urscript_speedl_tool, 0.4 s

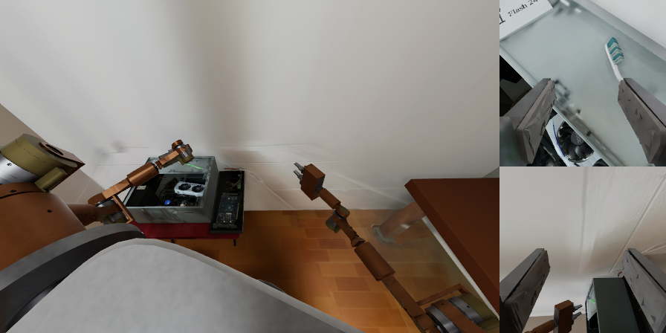R 210 642 552, -46 10 88, 8 99 -7, 44. L -454 682 663, -45 79 41, 74 8 67, 37. Base. Head 23 49. Camera 919, -3 75 67, 100 4 0

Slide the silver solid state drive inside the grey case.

speedl(in_tool([0.000, 0.000, 0.000, 0.00, 0.00, 0.00]), a=5) # right
rq_move(121) # right
speedl(in_tool([0.031, -0.042, 0.025, -0.21, -0.15, 0.38]), a=5) # left
rq_move(144) # left
set_base([0.000, 0.000, 0.000])
set_head([0.00, 0.00])
